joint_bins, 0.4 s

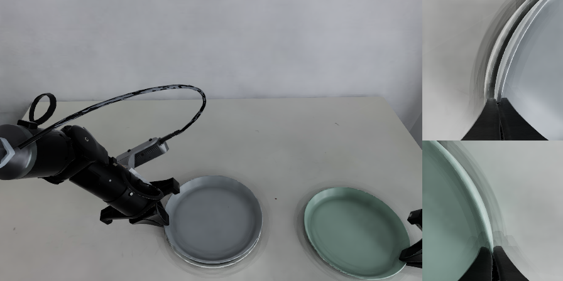R joints -27 90 -29 44 37 -23, 234 -307 25, 27 37 -89, -57 -68 -46, 4. L joints -19 100 -52 -47 37 10, 293 106 39, 6 -45 -89, 14 -88 46, 3. Camera 12 10 523, 70 2 -71, 2 -100 -1

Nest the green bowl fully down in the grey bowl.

145 98 104 93 169 183 0 129 127 128 128 128 129 50
